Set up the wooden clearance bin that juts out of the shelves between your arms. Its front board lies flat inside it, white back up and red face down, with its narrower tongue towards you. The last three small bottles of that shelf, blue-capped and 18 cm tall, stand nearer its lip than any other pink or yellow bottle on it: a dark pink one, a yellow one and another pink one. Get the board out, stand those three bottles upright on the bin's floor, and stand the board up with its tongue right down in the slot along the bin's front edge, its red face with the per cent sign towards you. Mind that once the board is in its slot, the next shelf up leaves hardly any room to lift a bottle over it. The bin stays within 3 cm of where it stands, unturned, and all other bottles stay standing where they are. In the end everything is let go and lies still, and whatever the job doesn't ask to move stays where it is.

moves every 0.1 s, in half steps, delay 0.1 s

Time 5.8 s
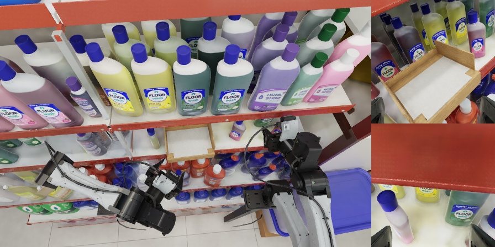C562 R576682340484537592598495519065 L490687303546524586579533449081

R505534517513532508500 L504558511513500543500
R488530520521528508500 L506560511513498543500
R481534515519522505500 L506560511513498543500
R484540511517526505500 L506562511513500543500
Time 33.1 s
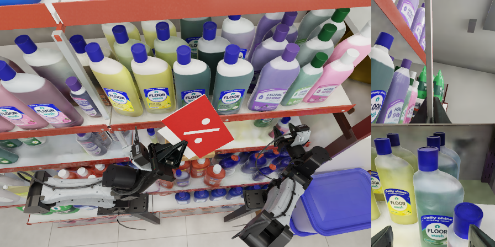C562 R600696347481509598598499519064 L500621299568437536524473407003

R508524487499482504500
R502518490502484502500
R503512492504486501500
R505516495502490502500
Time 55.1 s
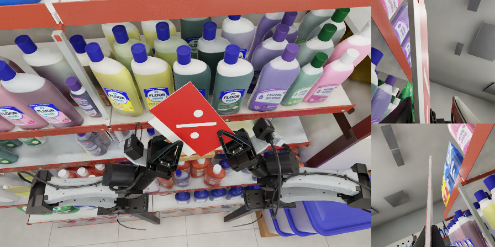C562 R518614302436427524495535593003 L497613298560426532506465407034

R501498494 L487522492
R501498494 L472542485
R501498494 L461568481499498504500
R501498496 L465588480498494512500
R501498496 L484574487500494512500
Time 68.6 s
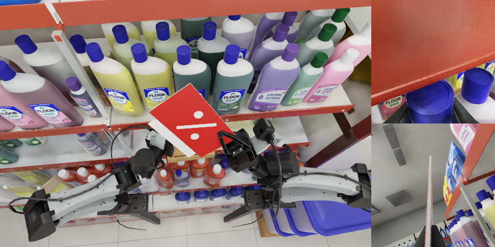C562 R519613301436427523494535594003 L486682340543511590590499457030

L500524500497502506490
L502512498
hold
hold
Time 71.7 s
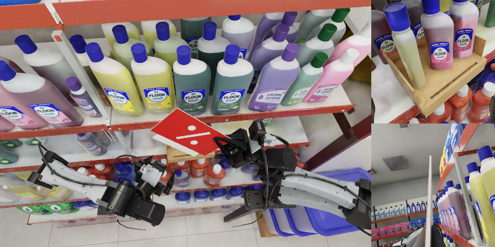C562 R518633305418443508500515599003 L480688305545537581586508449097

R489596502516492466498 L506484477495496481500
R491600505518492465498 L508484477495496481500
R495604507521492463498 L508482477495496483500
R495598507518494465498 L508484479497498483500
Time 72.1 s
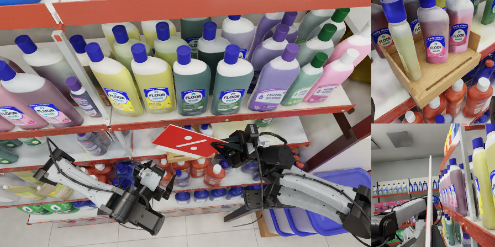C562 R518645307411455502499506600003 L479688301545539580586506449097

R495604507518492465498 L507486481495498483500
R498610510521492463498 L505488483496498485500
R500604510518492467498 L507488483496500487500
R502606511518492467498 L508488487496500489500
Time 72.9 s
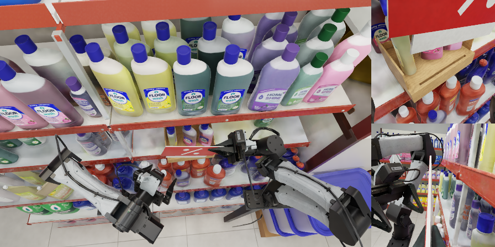C562 R518670312402485491493488599003 L480688298546539580586501449097

R512592512512494478498 L505490497
R510584512509494483498 L504492499
R510574512508494487498 L504494499
R510564512504496490498 L502494500
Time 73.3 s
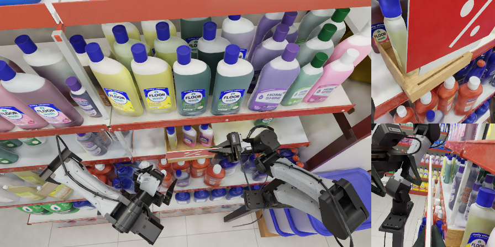C562 R518681316401495488489482598003 L480687298547539579586500449097

R508554512501498494498 L502496500
R508548514
R508546514493500493498
R508544512491500492498
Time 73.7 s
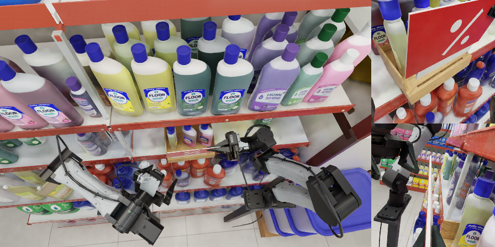C562 R518686319401496487488479597003 L481687298547538580586500449097

R509538510493500495498
R508538512494500497498
R508536512492502497498
R509534506491502494498
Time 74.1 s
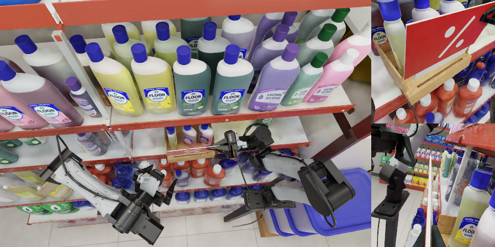C562 R518688321401496486488478597003 L481687298547538580586500449097

R509532506489502494498
R509532508491502494498
R509532510493502495498
R509526506494500497498
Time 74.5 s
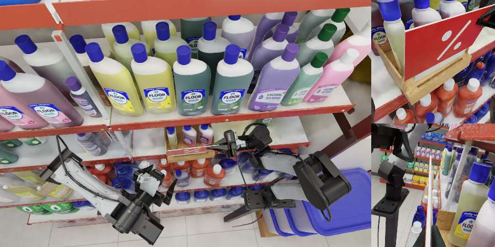C562 R518690322401497487488480597003 L481687298547538580586500449097

R510520502
R510518500492500497498
R508518499492502497498
R508516499492502497498
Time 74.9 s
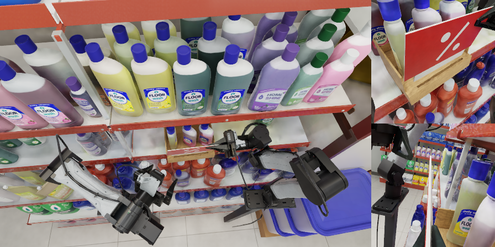C562 R518691323401496486487479597003 L481687298547538580586500449097

R508516499492502497498
R509516497492502497498
R507514497492500497498
R502508498
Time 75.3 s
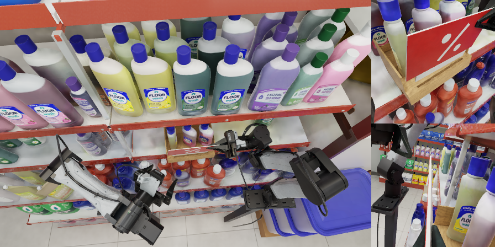C562 R519692323401497487488480597003 L481687298547538580586500449097

R500504498
hold
hold
hold
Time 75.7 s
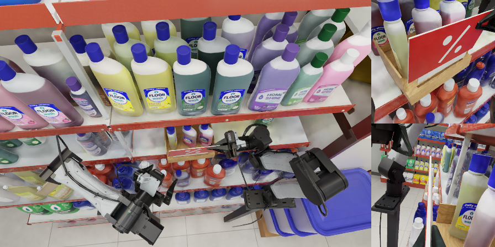C562 R519693322401497487488482598003 L481687298547538580586500449097

hold
hold
R500506498512502500498
R501514494522502500498
R503516492528502503498
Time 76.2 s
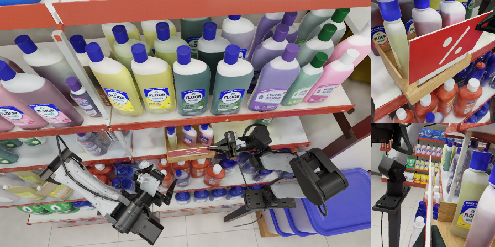C562 R519694322401499487488482598003 L481687298547538580586500449097

R503514492532500503498
R501514496524500504498
R500514498518500503498
R500512498510500502498
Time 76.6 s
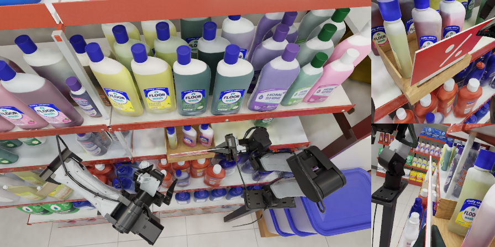C562 R520697321401498487488472595003 L481687298547538580586500449097

R501508496508500501498
R501504492506502501498
R500502488
R501502484
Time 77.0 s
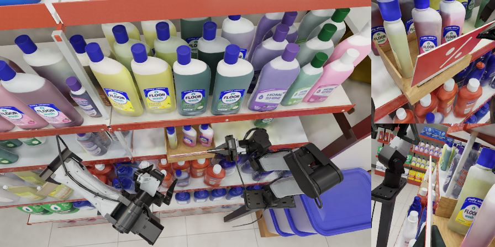C562 R520698321401498488489470595003 L481687298547538580586500449097

R501500482
R500500488496498499498
R499500496490496498498
R498500500486496498498
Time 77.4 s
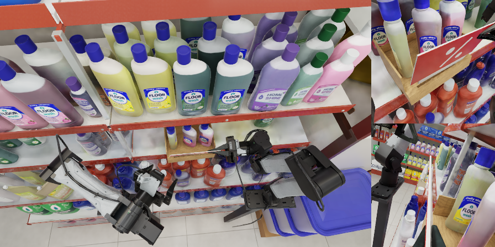C562 R520698321400498490491469595003 L481687298547538580586500449097

R497500506482494497498
R496498510478494498498
R496500511478494498498
R496500511480494499498
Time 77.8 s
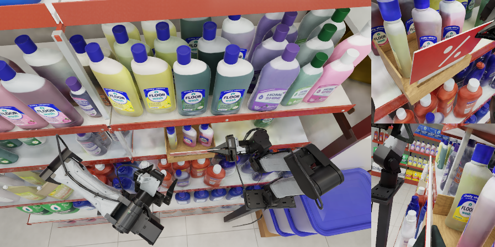C562 R520698322400498491492475596003 L481687298547538580586500449097

R497500506484492497498
R496500501488494498498
R496498497492494499498
R496500497494494499498
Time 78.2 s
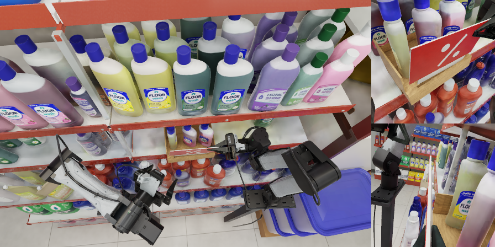C562 R520698323400498491491479597003 L481687298547538580586500449097

R496498497494494499498
R496500497494494499498
R497500495496494499498
R499500494
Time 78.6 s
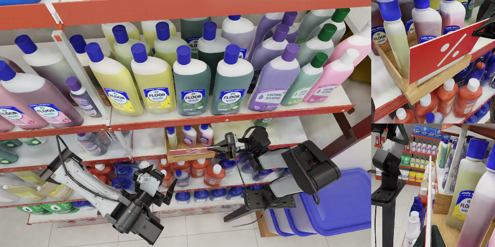C562 R520698324400498490491481598003 L481687298547538580586500449097

R501498494
R501498494
R501498494
R501498494
R501500494
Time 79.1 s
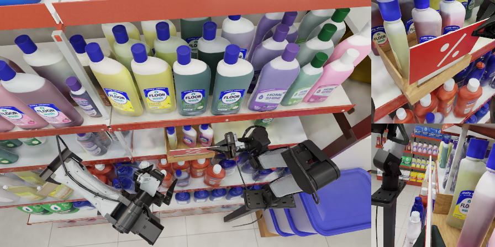C562 R520698324401498490490481598003 L481687298547538580586500449097

R497502504492498497498
R496502513483498495498
R493500519481500493498
R492502521479502490498
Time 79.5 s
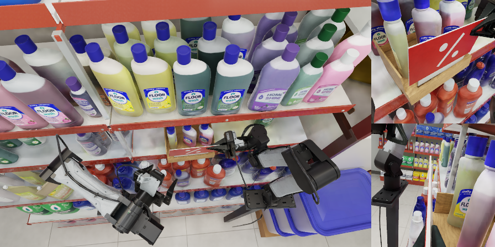C562 R519698326401500488488489599003 L481687298547538580586500449097

R491502519484502489498
R491500515490502490498
R493502507499502494498
R493502503505502495498
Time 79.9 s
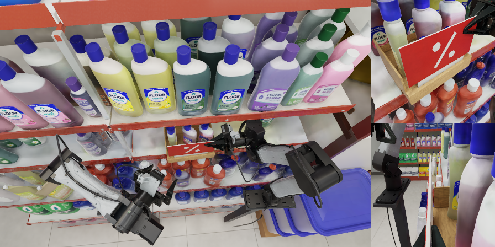C562 R518699329401505488488501599003 L481687298547538580586500449097

R494508499507502495498
R496512499509502497498
R496518497511502498498
R496524499509502497498
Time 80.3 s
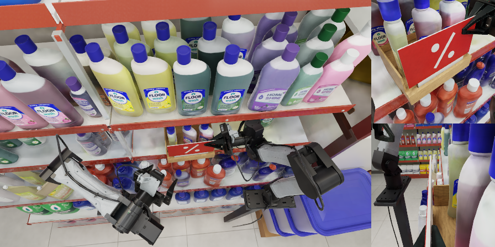C562 R517699329401507488488502599003 L481687298547538580586500449097

R496524497507502497498
R496524497507502497498
R496522497508502499498
R498520498508502499498
